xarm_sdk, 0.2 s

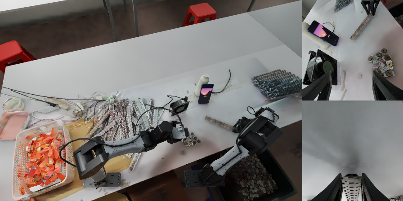R 275 -521 28, 16 28 -95, -89 46 -2, 30. L 229 -152 168, 44 -77 -46, -87 -24 -43, 59. Camera -88 4 974, 53 0 -85, -1 -100 -1
right.set_servo_cartesian([274.7, -521.4, 27.6, -178.9, 18.9, -116.9])
right.set_gripper_position(257)
left.set_servo_cartesian([229.3, -151.6, 167.5, -137.0, -50.6, -110.5])
left.set_gripper_position(511)

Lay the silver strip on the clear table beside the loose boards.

right.set_servo_cartesian([266.9, -511.6, 17.3, -182.1, 20.5, -118.4])
right.set_gripper_position(464)
left.set_servo_cartesian([229.3, -151.6, 167.5, -136.8, -50.7, -110.6])
left.set_gripper_position(514)
